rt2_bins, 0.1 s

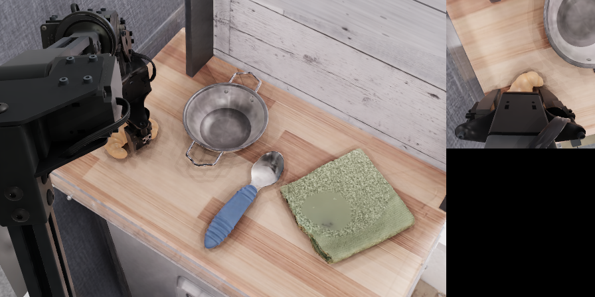R 264 212 16, 2 0 -100, -28 -96 0, 51. Camera -12 -121 599, 45 32 -83, 58 -82 0

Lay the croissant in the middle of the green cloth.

0 128 128 130 129 127 126 87
